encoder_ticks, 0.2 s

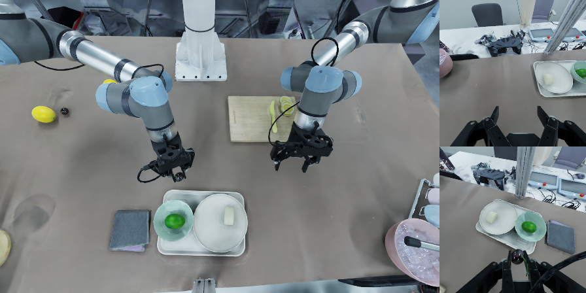R joints 42 -42 79 -71 100 44, 663 -83 154, 41 13 -90, 33 -94 2, 31. L joints -49 -119 -93 -113 -100 -52, 664 281 177, 49 -6 -87, -12 -99 0, 87. Camera 857 2 808, -41 8 -91, 6 100 6
2525,1566,2943,1242,3187,2552,31,1486,693,989,759,911,1455,87

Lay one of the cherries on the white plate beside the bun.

2500,1707,2724,1342,3114,2622,30,1486,693,989,759,911,1455,87
